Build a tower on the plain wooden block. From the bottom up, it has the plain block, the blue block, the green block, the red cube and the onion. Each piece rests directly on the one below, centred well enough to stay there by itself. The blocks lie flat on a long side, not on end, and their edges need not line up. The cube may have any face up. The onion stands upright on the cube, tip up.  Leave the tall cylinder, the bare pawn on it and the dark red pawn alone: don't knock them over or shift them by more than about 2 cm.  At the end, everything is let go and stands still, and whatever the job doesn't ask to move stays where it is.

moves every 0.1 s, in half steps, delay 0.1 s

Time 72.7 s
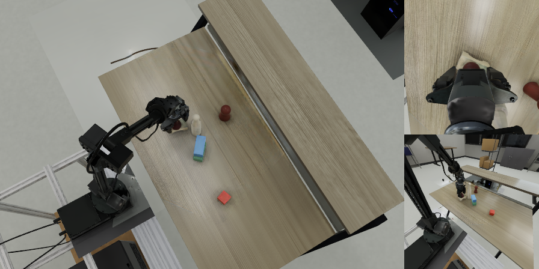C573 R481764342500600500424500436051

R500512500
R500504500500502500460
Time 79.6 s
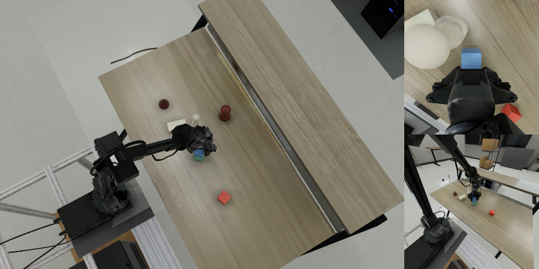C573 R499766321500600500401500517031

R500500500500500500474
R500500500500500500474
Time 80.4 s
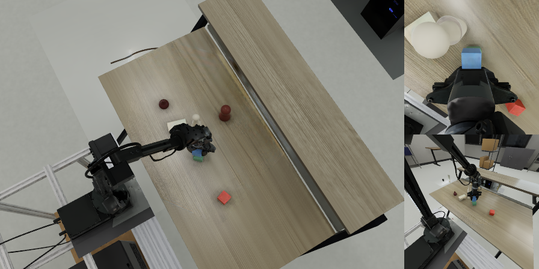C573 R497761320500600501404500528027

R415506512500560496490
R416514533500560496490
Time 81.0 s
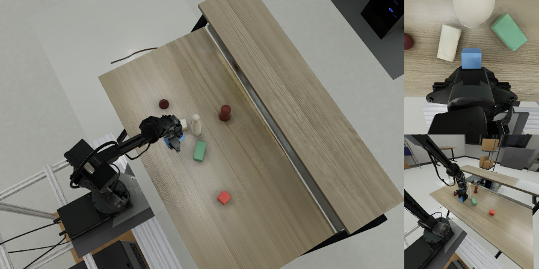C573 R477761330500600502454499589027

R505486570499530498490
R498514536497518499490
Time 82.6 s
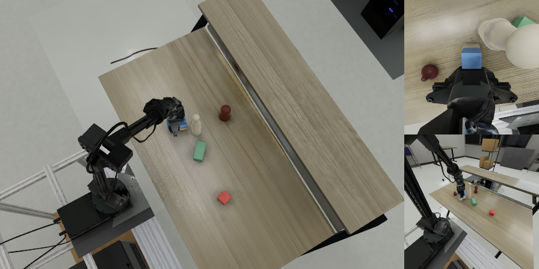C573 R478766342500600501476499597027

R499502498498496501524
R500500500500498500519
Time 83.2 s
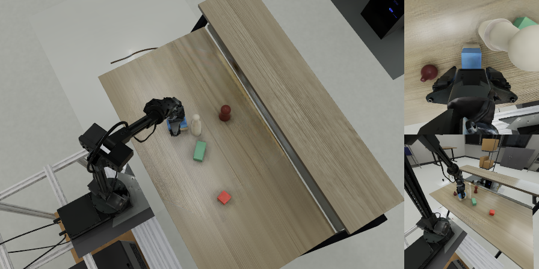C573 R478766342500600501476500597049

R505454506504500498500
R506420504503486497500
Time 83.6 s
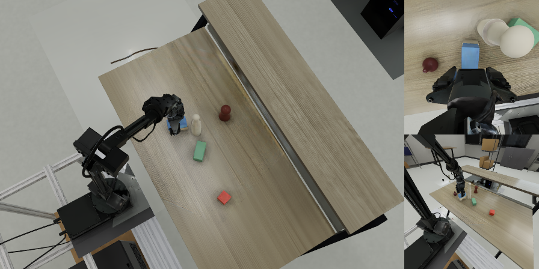C573 R478757341499600498468501595049

R518412466506458495500
R524464432503450497500
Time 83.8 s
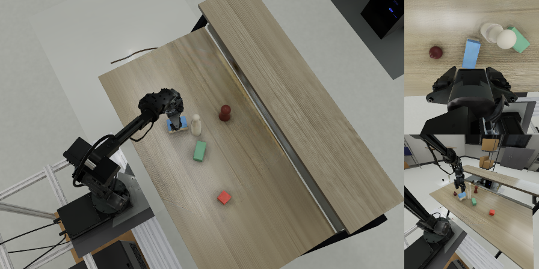C573 R478748339499600500451500587049

R533506407503442497500
R551542407498440501500
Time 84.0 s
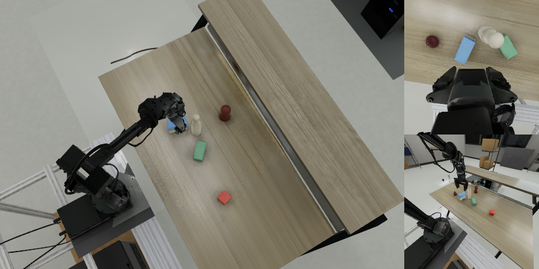C573 R481745333500600501431500572049

R567560424498440501500
R582560457500450500500
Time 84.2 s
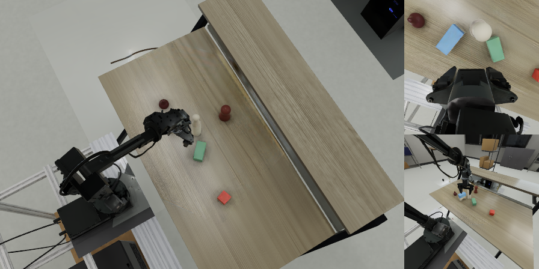C573 R486749325502600501414501551049

R586562481501460502500
R555556495502476504500
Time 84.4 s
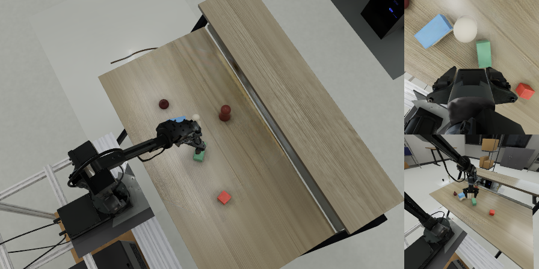C573 R493756321501600500405501531049

R527546497500492504500
R500532496
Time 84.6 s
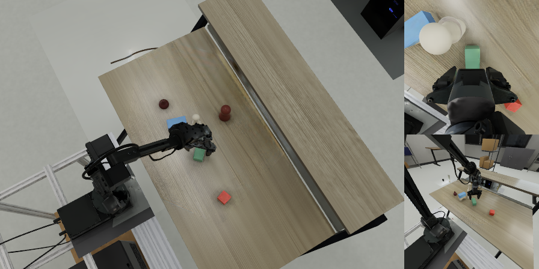C573 R498760321501600500403501524049

R491524495
R494510496
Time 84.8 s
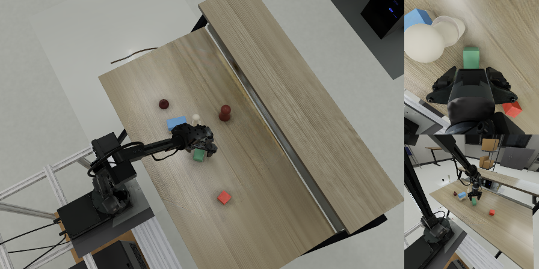C573 R499763321501600500402501522049

R497504497
hold
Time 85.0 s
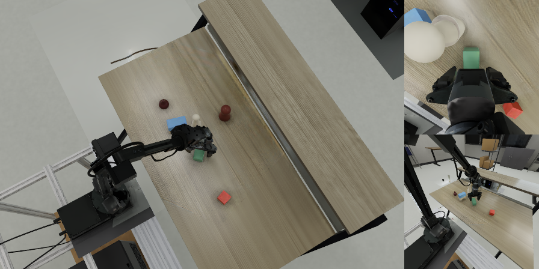C573 R499764321501600500402501522049

hold
R500514500
R498528501501502502500
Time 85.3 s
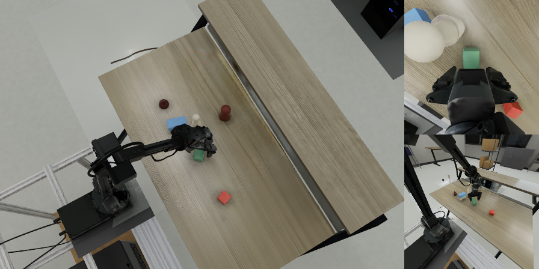C573 R499764321501600500402501522049

R497536499
R497540497
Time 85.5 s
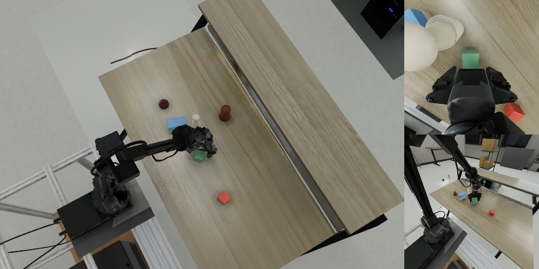C573 R499767321501600500403501522049

R497532499
R497522499
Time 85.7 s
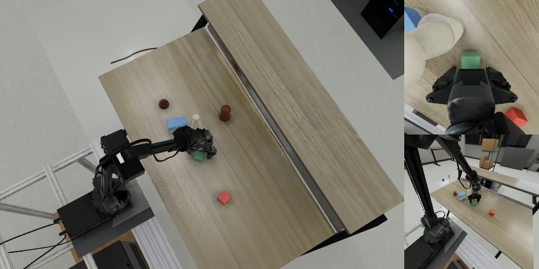C573 R499771321501600500402501522049

R497512499501502502460
R497506499501502502460
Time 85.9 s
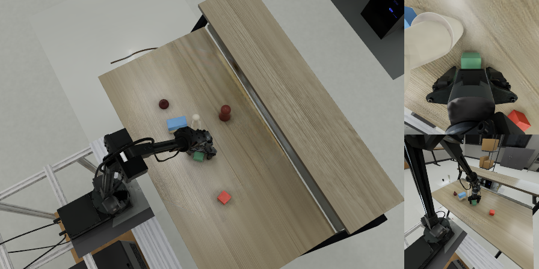C573 R499773321501600500402501522042

R499502498501502502465
R500500500500502500473
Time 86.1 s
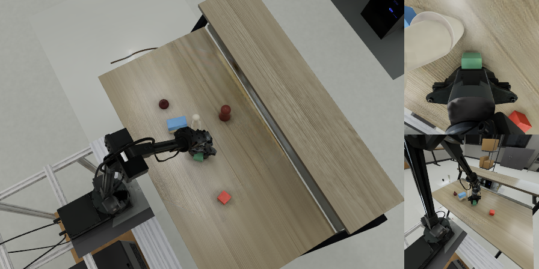C573 R499773321500600500402500522028

R500500500500502500473
R499502498500502500473
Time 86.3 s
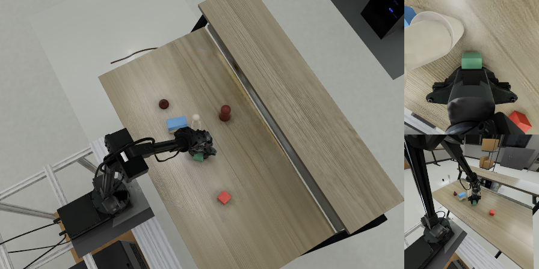C573 R499773321500600500402500522028

R497482499500506500490
R496460500502508499490
R468434497499530498490
R444408497498552496490
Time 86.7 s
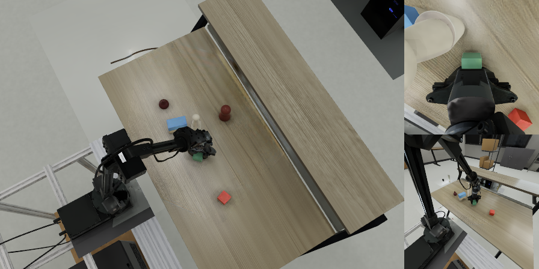C573 R497770320499600500404499529028

R430408516500564496490
R423420534501574493490
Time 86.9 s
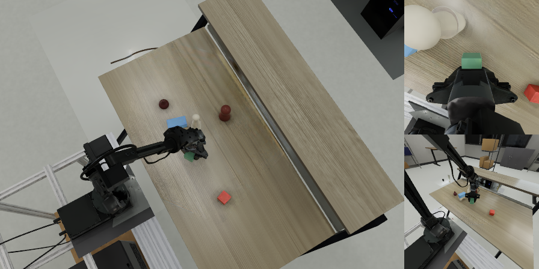C573 R491761319498600500415499553028

R440436571501572493490
R459444599501570493490
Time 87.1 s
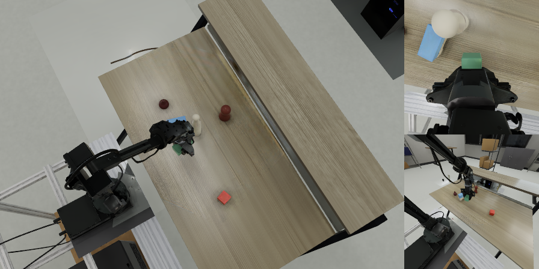C573 R484755323498600500437499578028

R482470602502554495490
R497494591500538496490
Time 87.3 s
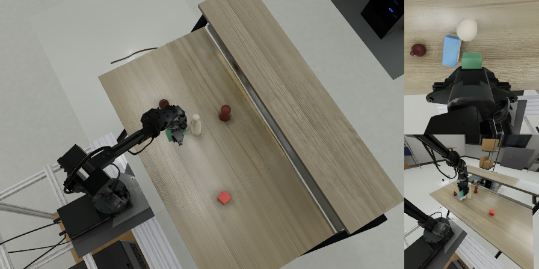C573 R480750333500600502460498592028

R496524550496524500490
R494540520496510502490
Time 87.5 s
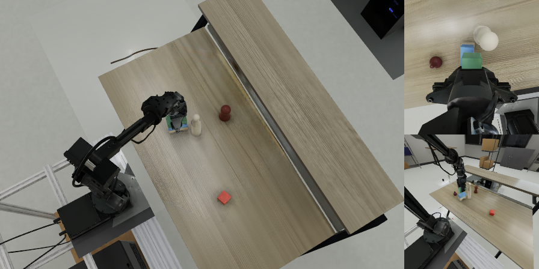C573 R480751340500600502473498596028

R495530504
R499516503
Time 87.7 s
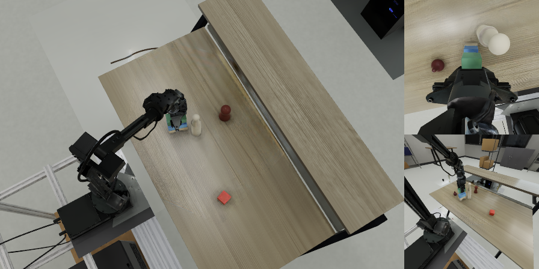C573 R480754342499600501476499597028

R498506501
hold
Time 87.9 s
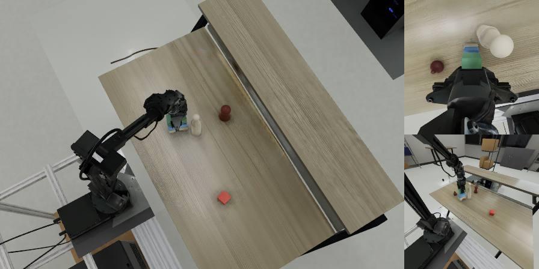C573 R480755342499600500477500597028

hold
hold
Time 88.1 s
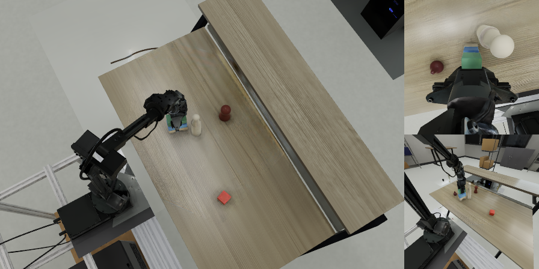C573 R480755342499600500477500597028

R500506500
R500514500
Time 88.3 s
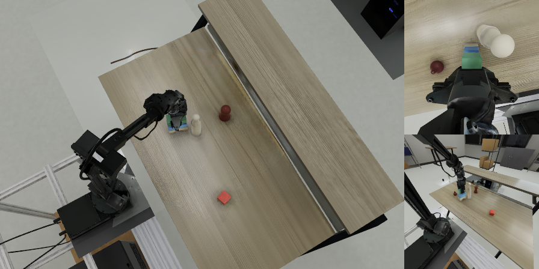C573 R480755342499600501477499597028

R500514500
R500514500
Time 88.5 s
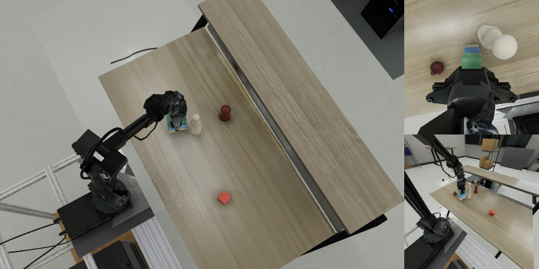C573 R480757342500600501477499597028

R499510498
R499506498
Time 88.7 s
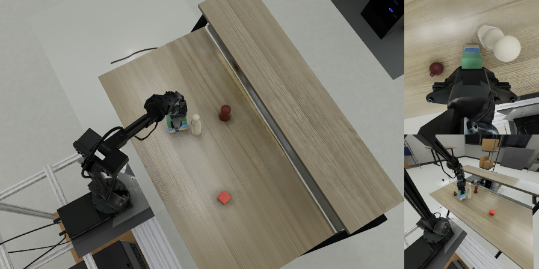C573 R480758342500600501477499597028

R499502498500498500524
R499502498500498500524
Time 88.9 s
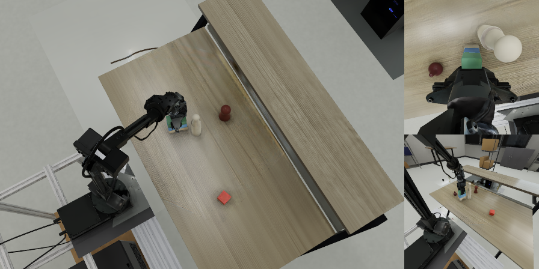C573 R480758342499600501477499597029

R500502500499500498519
hold
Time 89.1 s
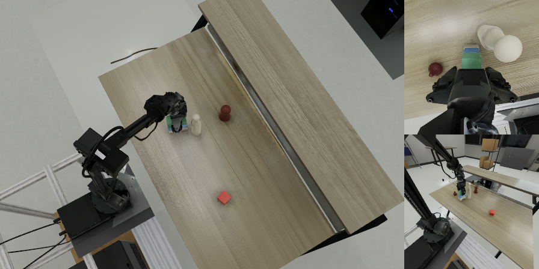C573 R480758342500600501477499597048

hold
hold
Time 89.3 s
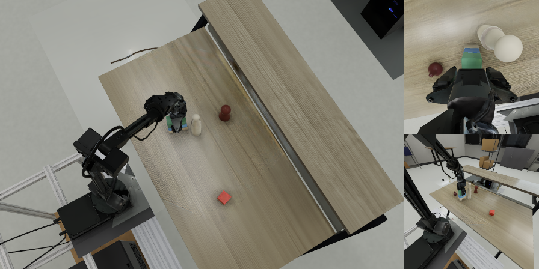C573 R480758342500600500477500597049

hold
R500474504502500499500
R502448510504500498500
R502420505503494497500
R504396498505486496500
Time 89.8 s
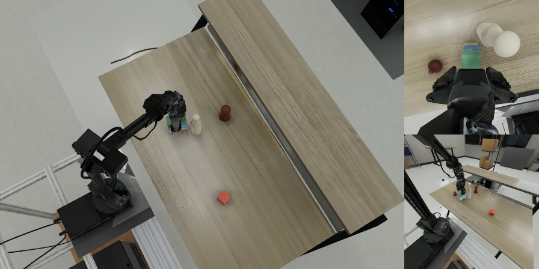C573 R479757342499600499476501597049

R522426457503482497500
R540464418501482497500
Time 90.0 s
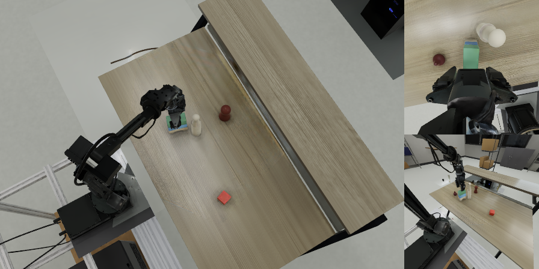C573 R479747342499600499473501596049

R562502393504482498500
R571528380504480500500
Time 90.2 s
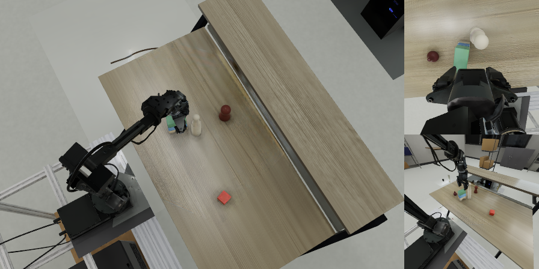C573 R484743334501600500458500591049

R579542377503482503500
R583546377501480502500
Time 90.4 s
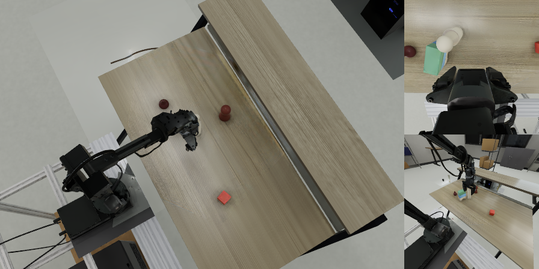C573 R489746325500600499450501587049

R590536379502482499500
R593530380501484502500
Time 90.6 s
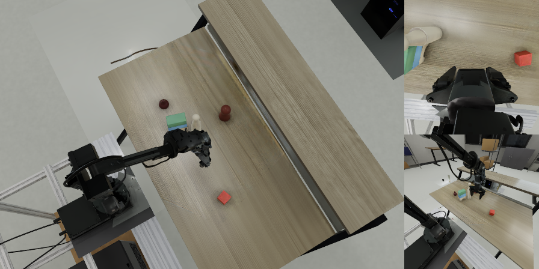C573 R497749314502600500439501579049

R588532384502488499500
R584538388502490499500
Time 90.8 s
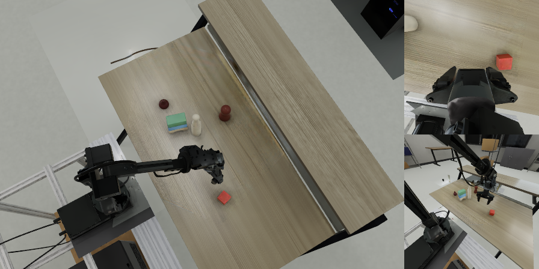C573 R507754300501600499430501571049

R551546422501496502500
R527548457503502501500
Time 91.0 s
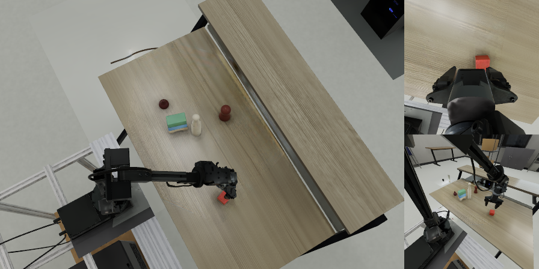C573 R515758290501600499426501568049

R503536483502500505500
R491526495501500506500
